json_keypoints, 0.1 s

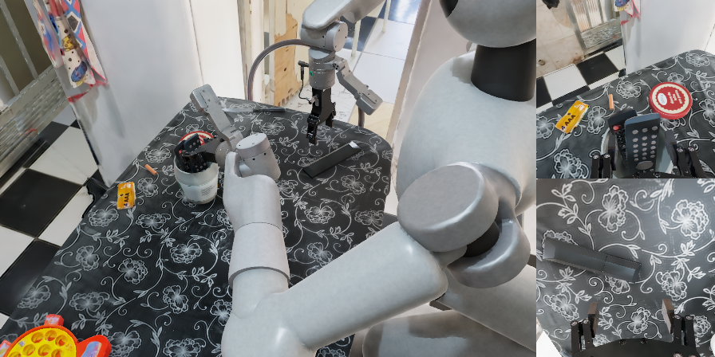R 316 -196 155, -9 2 -100, 17 99 0, 70. L 543 3 176, 80 -34 -50, -38 -92 1, 54. Camera 68 611 916, 29 -60 -75, -90 -43 -1
{"right": {"points": [326.5, -198.1, 274.2, 308.7, -240.6, 154.6, 323.6, -152.0, 154.7]}, "left": {"points": [447.1, 43.1, 236.0, 528.4, -31.2, 175.9, 556.7, 36.7, 175.2]}}

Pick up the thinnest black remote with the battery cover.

{"right": {"points": [315.4, -218.4, 257.4, 309.5, -264.6, 137.9, 303.2, -174.2, 137.6]}, "left": {"points": [413.7, 83.6, 263.1, 483.1, -10.2, 210.0, 529.0, 67.5, 209.3]}}
